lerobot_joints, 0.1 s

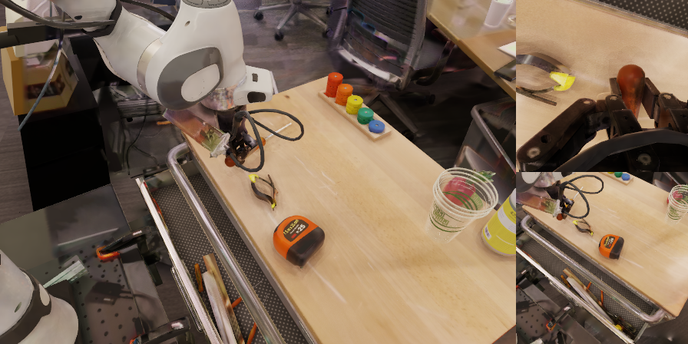R joints 22 4 -3 -148 0 157 0, 447 152 35, 9 2 -100, -31 95 -1, 25. Camera 234 -357 595, 31 59 -74, 89 -46 0
{"j1.pos": 22.1, "j2.pos": 3.7, "j3.pos": -3.3, "j4.pos": -147.6, "j5.pos": 0.0, "j6.pos": 157.2, "j7.pos": 0.3, "grip.pos": 29}

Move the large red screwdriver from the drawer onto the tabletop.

{"j1.pos": 21.6, "j2.pos": 5.4, "j3.pos": -3.2, "j4.pos": -146.1, "j5.pos": 1.3, "j6.pos": 157.9, "j7.pos": -1.2, "grip.pos": 0}
